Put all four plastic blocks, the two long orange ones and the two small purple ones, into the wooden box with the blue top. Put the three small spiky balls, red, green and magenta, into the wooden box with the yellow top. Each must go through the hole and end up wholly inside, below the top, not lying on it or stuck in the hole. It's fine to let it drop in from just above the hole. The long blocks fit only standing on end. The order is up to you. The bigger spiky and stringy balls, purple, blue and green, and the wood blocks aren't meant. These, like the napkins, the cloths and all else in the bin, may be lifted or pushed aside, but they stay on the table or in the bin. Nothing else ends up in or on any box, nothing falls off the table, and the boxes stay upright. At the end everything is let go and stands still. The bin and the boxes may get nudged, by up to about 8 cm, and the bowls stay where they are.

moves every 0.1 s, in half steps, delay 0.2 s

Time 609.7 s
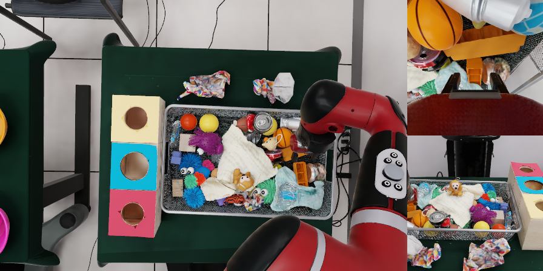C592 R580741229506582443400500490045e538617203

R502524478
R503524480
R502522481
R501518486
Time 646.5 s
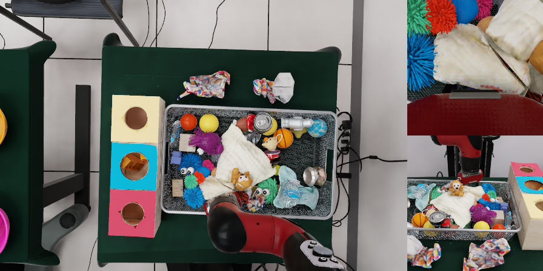C592 R517751199497600507407500463045e524584196

hold
hold
R500500500500500500460
R500500500500500500460
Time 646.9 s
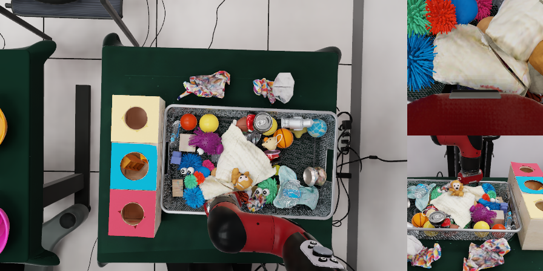C592 R518751199497600508407500463045e524584196

R500500500500500500468
R500500500500500500470
R500500500500500500470
R500500500500500500470
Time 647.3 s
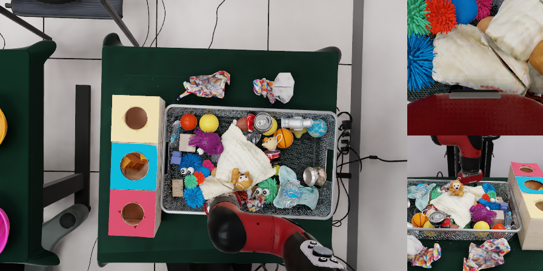C592 R518751199497600508407500463030e523584196

R501460496
R500420490
R498398483
R496398479
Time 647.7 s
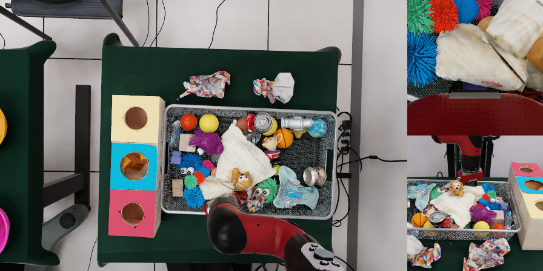C592 R517749199497600507407499463030e523582195

R471408495503488500490
R448420518503478500490
R428428537503470500490
R423434544502468501490
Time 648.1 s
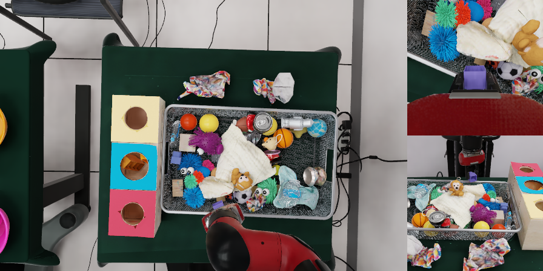C592 R515729195497600507409500459030e520563183

R420436547502466501490
R423436549504466501490
R422436548504468501490
R423436546503468500490
